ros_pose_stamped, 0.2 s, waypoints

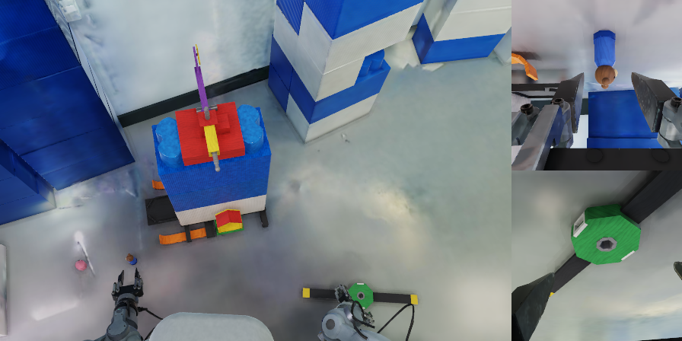R 260 -390 84, 37 -37 -85, 73 69 2, 100. L 319 349 69, 77 19 -62, -23 97 0, 41. Camera 52 -42 1570, 40 0 -92, 4 -100 2
right_pose: {position: {x: 0.2601, y: -0.3901, z: 0.0839}, orientation: {x: 0.384, y: 0.882, z: -0.099, w: 0.254}}
right_gripper: {position: 0.1004}
left_pose: {position: {x: 0.3190, y: 0.3493, z: 0.0689}, orientation: {x: -0.106, y: 0.892, z: 0.054, w: 0.435}}
left_gripper: {position: 0.0412}

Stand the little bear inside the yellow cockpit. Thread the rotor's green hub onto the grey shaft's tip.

right_pose: {position: {x: 0.2548, y: -0.3882, z: 0.0769}, orientation: {x: 0.376, y: 0.879, z: -0.112, w: 0.271}}
right_gripper: {position: 0.1014}
left_pose: {position: {x: 0.3190, y: 0.3492, z: 0.0689}, orientation: {x: -0.106, y: 0.892, z: 0.053, w: 0.435}}
left_gripper: {position: 0.0424}
